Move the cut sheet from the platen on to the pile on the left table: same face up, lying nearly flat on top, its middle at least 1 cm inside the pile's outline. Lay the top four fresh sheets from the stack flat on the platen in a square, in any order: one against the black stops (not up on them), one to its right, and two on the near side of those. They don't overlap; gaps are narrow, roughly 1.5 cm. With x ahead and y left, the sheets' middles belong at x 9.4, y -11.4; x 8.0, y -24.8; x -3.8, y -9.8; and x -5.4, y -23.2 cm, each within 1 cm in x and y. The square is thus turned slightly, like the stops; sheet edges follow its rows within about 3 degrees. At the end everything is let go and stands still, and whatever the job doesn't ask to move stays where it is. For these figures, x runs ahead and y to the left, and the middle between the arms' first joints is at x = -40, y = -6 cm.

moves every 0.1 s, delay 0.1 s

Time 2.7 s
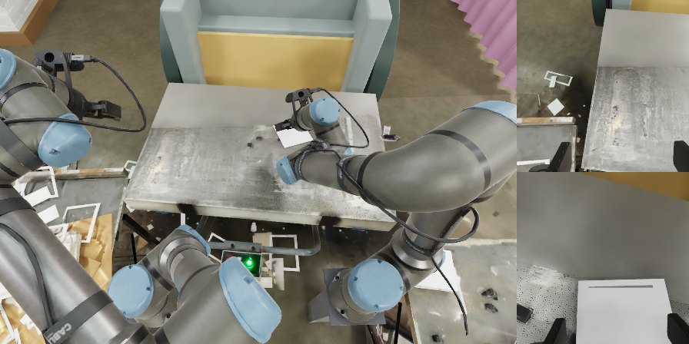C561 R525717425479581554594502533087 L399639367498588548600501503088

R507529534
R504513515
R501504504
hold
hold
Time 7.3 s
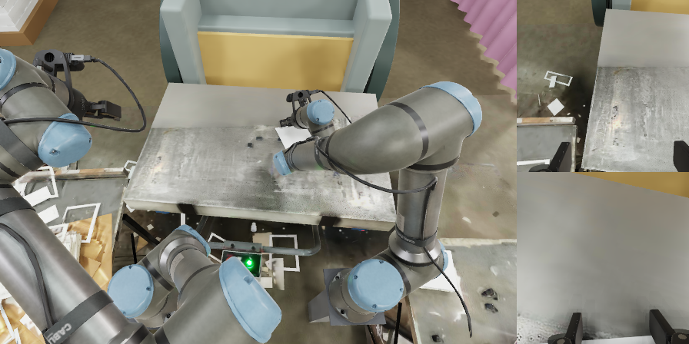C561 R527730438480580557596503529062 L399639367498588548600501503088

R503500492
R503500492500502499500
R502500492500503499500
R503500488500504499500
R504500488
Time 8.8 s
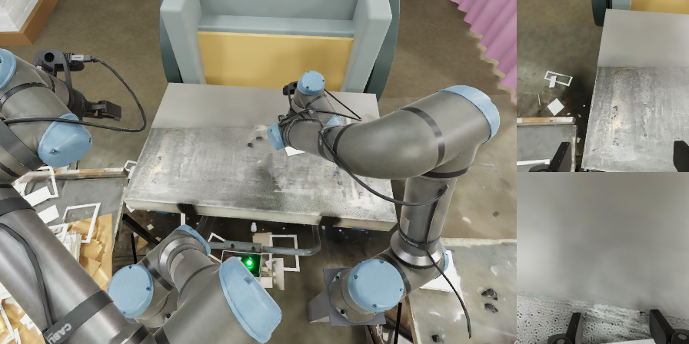C561 R529731432492596527597502523062 L399639367498588548600501503088

R502499493
R502499492500502500500
R502499491
R503499488500504500500
R503499489500503500500
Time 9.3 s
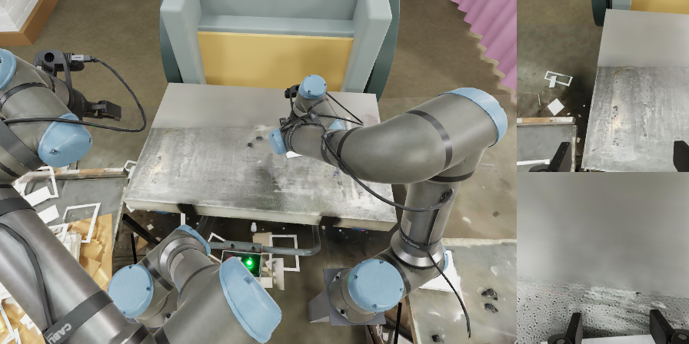C561 R530731428493596528598502520062 L399639367498588548600501503088

R502499493
R502499493500502500500
R502499491
R503499488500503500500
R502499488500503500500
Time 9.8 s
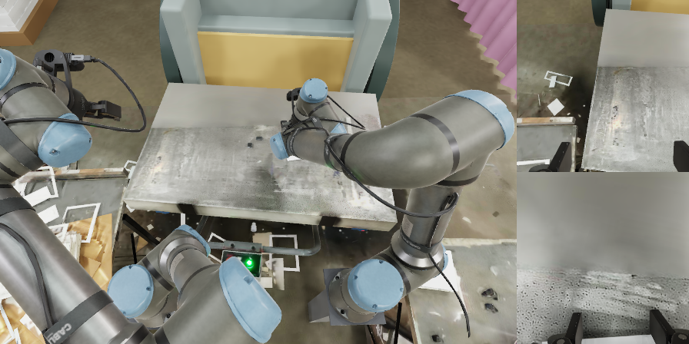C561 R531730424494596528599502516062 L399639367498588548600501503088

R501499493
R501498495507502501500
R501498496513501501500
R501497493518502502500
R501498492518502502500
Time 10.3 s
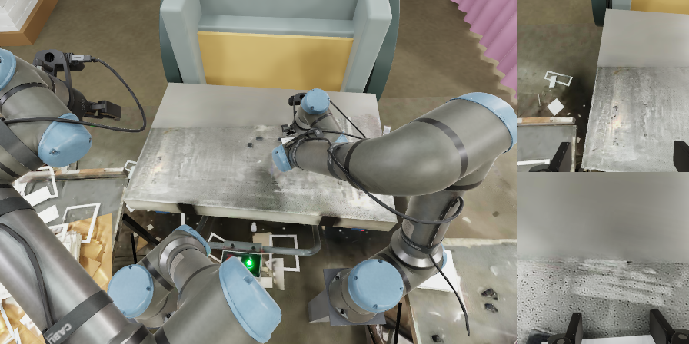C561 R532730421494593537599501513062 L399639367498588548600501503088

R502498490519503503500
R502499490519503502500
R502499490512503501500
R502500489504503500500
R502500488
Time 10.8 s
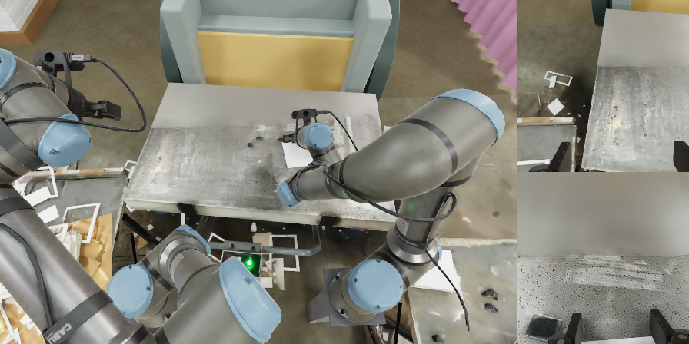C561 R533729417494580560600501509062 L399639367498588548600501503088

R501500491499502500500
R500500491500502500500
R500500490500503500500
R499500487500503499500
R499500488500503499500
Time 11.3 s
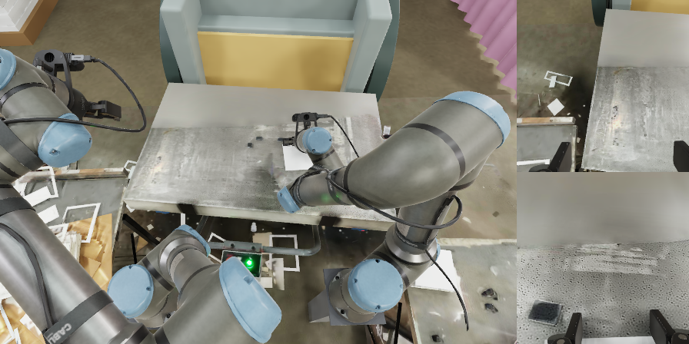C561 R533729413496580560600501505062 L399639367498588548600501503088

R499500492
R501501492499502500500
R501501490499502500500
R501500487499503500500
R501500487500503500500
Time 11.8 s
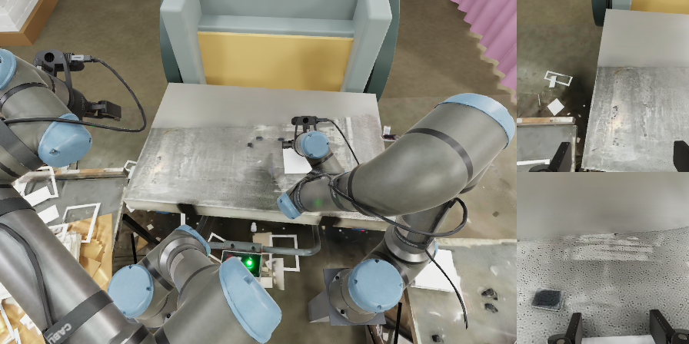C561 R533729409499580560600501501062 L399639367498588548600501503088

R501500488500503500500
R501500488500503500500
R501500488500503499500
R501500488500503499500
R501500488500503500500
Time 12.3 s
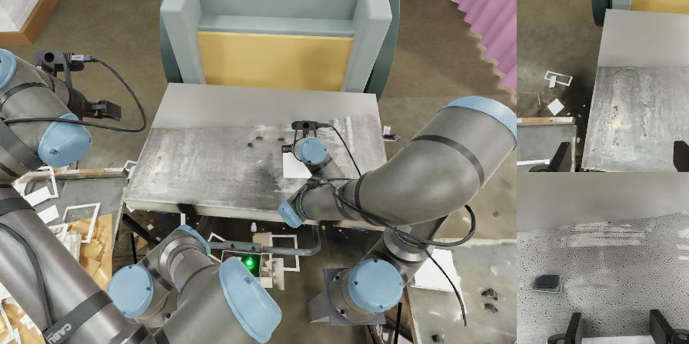C561 R533728404502580560600501496062 L399639367498588548600501503088

R501501487499503500500
R501500487499503500500
R500500487499503499500
R500500488
R500500488
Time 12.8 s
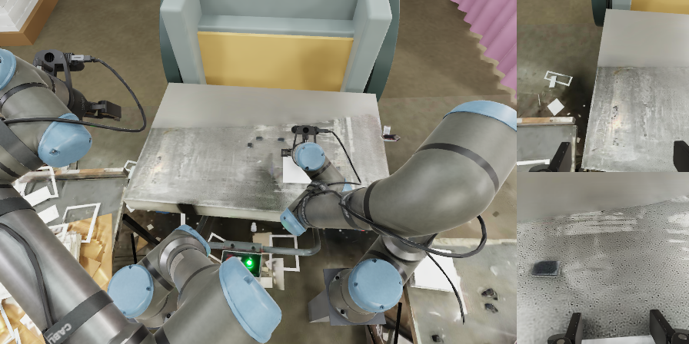C561 R533728399505580559600500492062 L399639367498588548600501503088

R500500488500501500500
R500500488
R499501488
R500501488
R499500487
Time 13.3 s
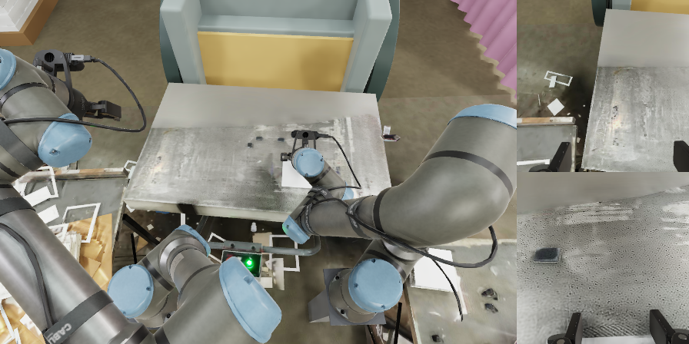C561 R533728394506580560600500490062 L399639367498588548600501503088

R500500488
R499500488
R500501488
R500501487
R500501488
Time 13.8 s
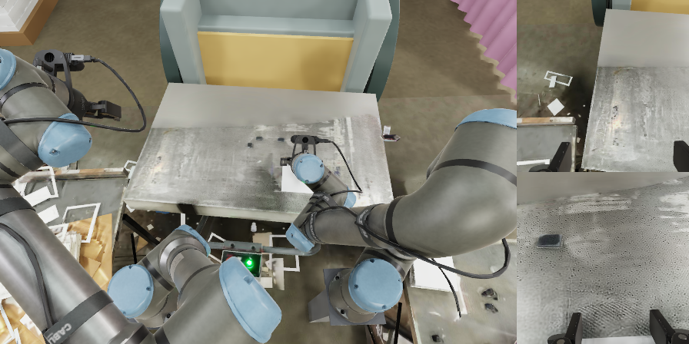C561 R532727389506580560600500490062 L399639367498588548600501503088

R500500488
R499501488
R500501487
R499501488
R500501488
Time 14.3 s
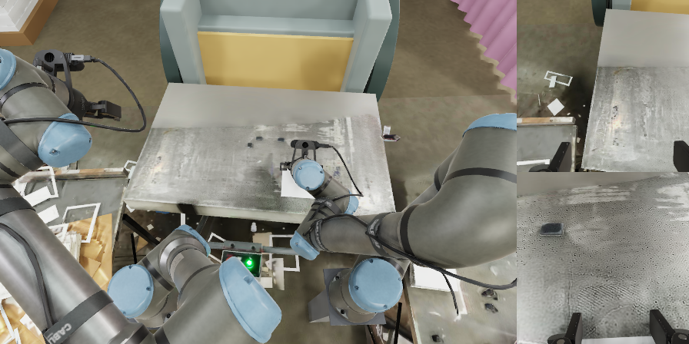C561 R532727385506580560600500490062 L399639367498588548600501503088

R500501488
R500501487
R500501487
R499501488
R500501488
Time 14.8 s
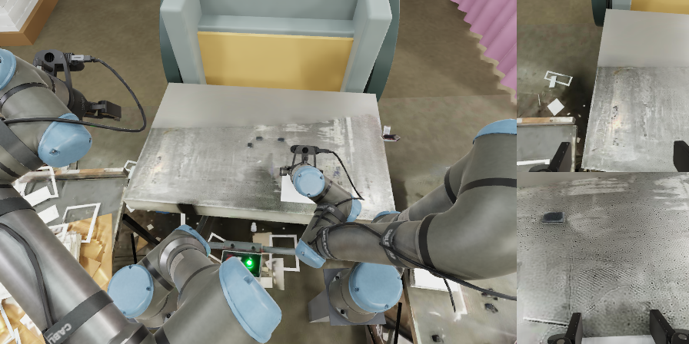C561 R531727380506580560600500490062 L399639367498588548600501503088

R500501487
R500501488
R500501488
R500500500
R500500500
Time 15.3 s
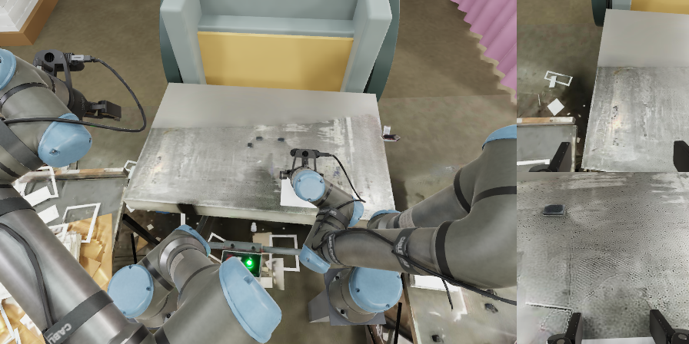C561 R531727376506580560600500490062 L399639367498588548600501503088

R501499507
R501498500
R500498500
hold
R500499503
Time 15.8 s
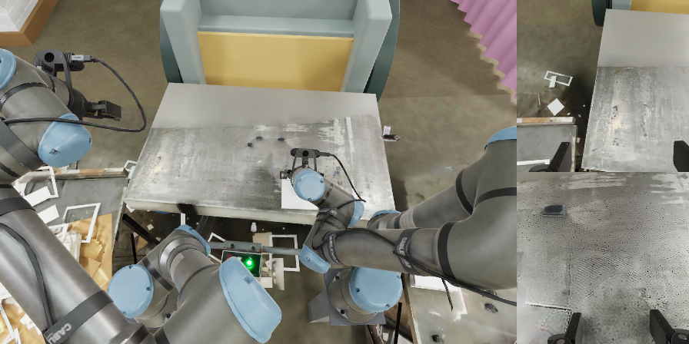C561 R531726377506580559600500490062 L399639367498588548600501503088

R500500508
R500500510
R500500506
R500499502
hold
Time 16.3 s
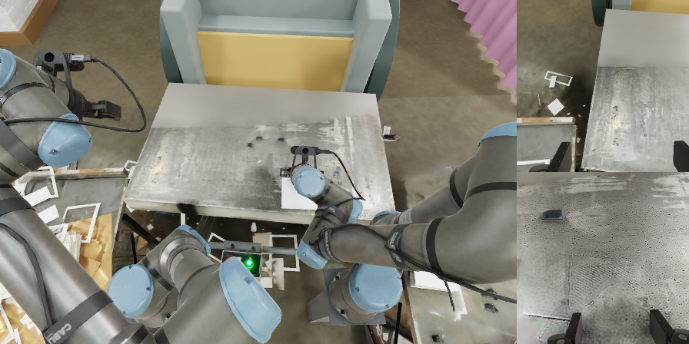C561 R532727379506580559600500490062 L399639367498588548600501503088

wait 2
R499501498
R499502496
R499502494
R500501494
R500500492
R500500491
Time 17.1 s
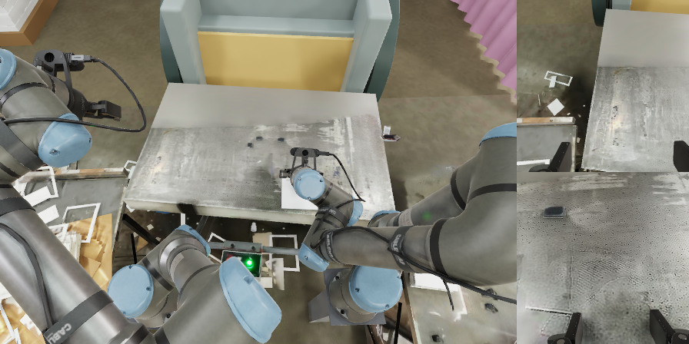C561 R531727377506580559600500490062 L399639367498588548600501503088

R500500489
R500500489
R500500488
R500500489
R499500489
